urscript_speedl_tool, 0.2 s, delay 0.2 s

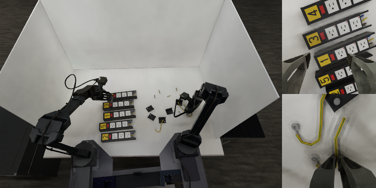R 344 1055 448, -1 100 -2, 75 2 66, 1. L -252 887 462, 15 97 19, 96 -10 -25, 68. Camera 1071, -2 87 49, 100 2 0

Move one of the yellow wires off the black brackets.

speedl(in_tool([0.004, 0.000, 0.003, -0.01, 0.01, -0.02]), a=5) # right
rq_move(173) # right
speedl(in_tool([0.000, 0.000, 0.000, 0.00, 0.00, 0.00]), a=5) # left
rq_move(0) # left
